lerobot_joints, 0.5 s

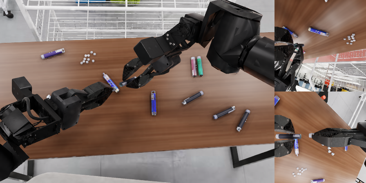R joints -70 -38 95 -78 -23 -4 58, 455 -40 123, -17 57 -80, 87 47 15, 14. L joints -7 48 -41 -117 144 2 28, 423 13 144, 48 -72 -50, 52 -23 82, 3. Camera 145 -10 901, 34 -6 -94, -6 -100 5
{"right_j1.pos": -69.9, "right_j2.pos": -37.5, "right_j3.pos": 94.5, "right_j4.pos": -78.4, "right_j5.pos": -23.0, "right_j6.pos": -4.5, "right_j7.pos": 58.5, "right_grip.pos": 14, "left_j1.pos": -7.1, "left_j2.pos": 47.6, "left_j3.pos": -41.3, "left_j4.pos": -116.9, "left_j5.pos": 144.2, "left_j6.pos": 2.3, "left_j7.pos": 28.5, "left_grip.pos": 3}

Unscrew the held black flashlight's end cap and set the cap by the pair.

{"right_j1.pos": -73.3, "right_j2.pos": -37.3, "right_j3.pos": 97.6, "right_j4.pos": -69.9, "right_j5.pos": -11.5, "right_j6.pos": -17.2, "right_j7.pos": 63.6, "right_grip.pos": 0, "left_j1.pos": -7.5, "left_j2.pos": 56.8, "left_j3.pos": -38.1, "left_j4.pos": -114.6, "left_j5.pos": 139.8, "left_j6.pos": 13.6, "left_j7.pos": 29.2, "left_grip.pos": 0}
